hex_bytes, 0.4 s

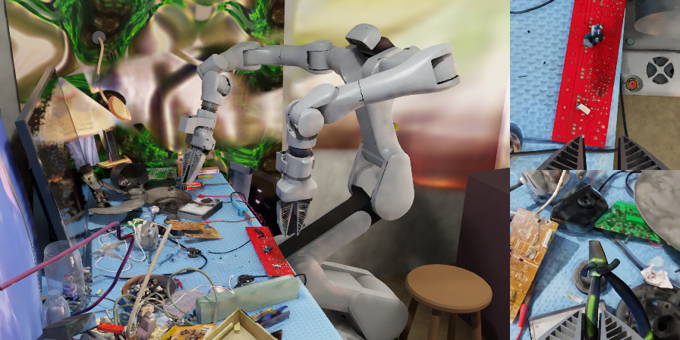R -226 687 1789, -29 91 -31, -75 -2 66, 12. L 96 686 1405, -6 98 16, 93 0 38, 27. Camera 817, 0 34 94, 100 0 0

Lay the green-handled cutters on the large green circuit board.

6DEA9C77B6FC80E991FFF800800800800800800C56
